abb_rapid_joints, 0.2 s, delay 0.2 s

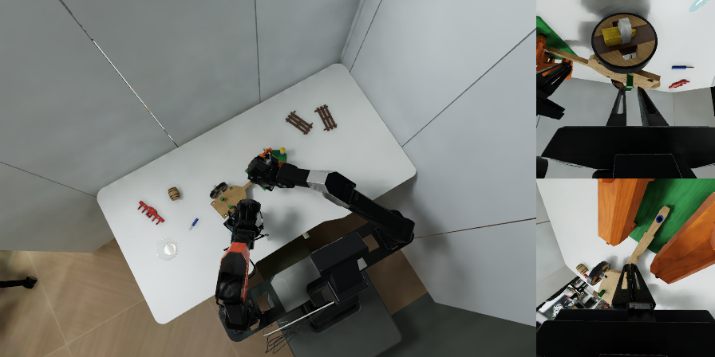R joints 42 146 -115 27 1 90, 420 58 59, 33 38 -87, -68 -55 -49, 0. L joints -34 108 -48 -5 28 134, 348 180 104, 61 12 -78, -31 95 -9, 19. Camera 119 148 1462, 20 -10 -98, -46 -89 0
T_ROB_R: MoveAbsJ [41.6,145.5,-115.3,26.9,0.5,90.3], vmax, fine, tool0;
T_ROB_R: g_MoveTo 0.0;
T_ROB_L: MoveAbsJ [-34.1,108.1,-47.6,-4.7,28.4,134.2], vmax, fine, tool0;
T_ROB_L: g_MoveTo 18.6;

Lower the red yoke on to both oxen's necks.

T_ROB_R: MoveAbsJ [41.7,144.4,-116.1,26.7,0.6,90.3], vmax, fine, tool0;
T_ROB_L: MoveAbsJ [-29.8,105.5,-48.7,-2.6,26.9,122.1], vmax, fine, tool0;
T_ROB_L: g_MoveTo 17.9;
